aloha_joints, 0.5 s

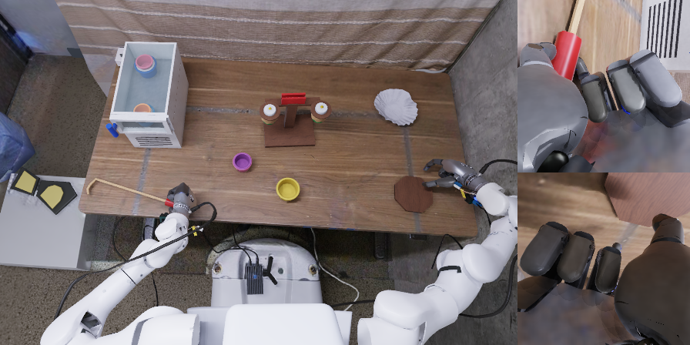R joints -17 -62 -39 -21 -5 56 29, 516 -578 55, -1 42 -91, -91 38 19, 54, tips -54 -133 234, -55 -198 235, -22 -142 136, 2 -144 130, 17 -149 127. L joints 81 65 9 -129 91 -3 -41, 407 357 16, 16 77 -62, 97 -25 -6, 25, tips -71 153 214, -71 188 216, -40 149 120, -16 154 117, 1 158 112. Camera 50 49 1221, 38 0 -93, 2 -100 1
[1.411, 1.129, 0.157, -2.258, 1.592, -0.054, -0.714, 0.27, -0.071, 0.153, 0.214, -0.071, 0.188, 0.216, -0.040, 0.149, 0.120, -0.016, 0.154, 0.117, 0.001, 0.158, 0.112, -0.304, -1.090, -0.687, -0.363, -0.089, 0.970, 0.507, 0.57, -0.054, -0.133, 0.234, -0.055, -0.198, 0.235, -0.022, -0.142, 0.136, 0.002, -0.144, 0.130, 0.017, -0.149, 0.127]

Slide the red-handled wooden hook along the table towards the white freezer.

[1.582, 1.270, -0.025, -2.201, 1.516, -0.072, -0.487, 0.12, -0.071, 0.152, 0.214, -0.071, 0.188, 0.216, -0.040, 0.149, 0.120, -0.016, 0.154, 0.117, 0.001, 0.158, 0.112, -0.303, -1.090, -0.689, -0.363, -0.087, 0.970, 0.507, 0.56, -0.054, -0.133, 0.234, -0.055, -0.198, 0.235, -0.022, -0.142, 0.136, 0.002, -0.144, 0.130, 0.017, -0.149, 0.127]
